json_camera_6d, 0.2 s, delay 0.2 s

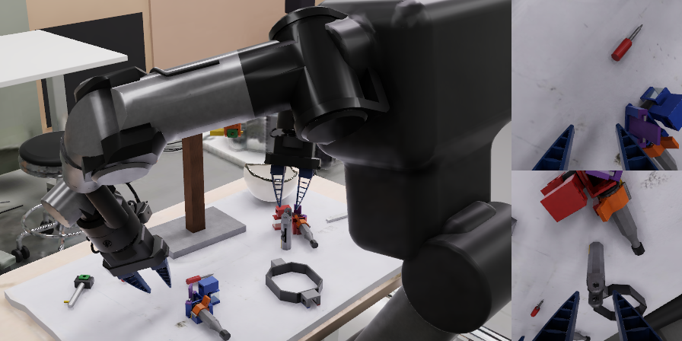R 72 70 1516, -11 99 4, 97 12 -22, 33. L -186 218 1316, 35 67 66, 94 -28 -21, 39. Camera 768, 0 -92 -40
{"right": {"position": [0.072, 0.070, 1.516], "rotation": [0.221, -0.012, 0.975, 0.969, 0.115, -0.218], "gripper": 0.033}, "left": {"position": [-0.186, 0.218, 1.316], "rotation": [-0.038, -0.689, 0.724, 0.937, -0.276, -0.213], "gripper": 0.039}}

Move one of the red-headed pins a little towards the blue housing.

{"right": {"position": [0.072, 0.070, 1.516], "rotation": [0.221, -0.013, 0.975, 0.969, 0.115, -0.218], "gripper": 0.033}, "left": {"position": [-0.243, 0.195, 1.364], "rotation": [0.292, -0.636, 0.715, 0.950, 0.108, -0.293], "gripper": 0.038}}
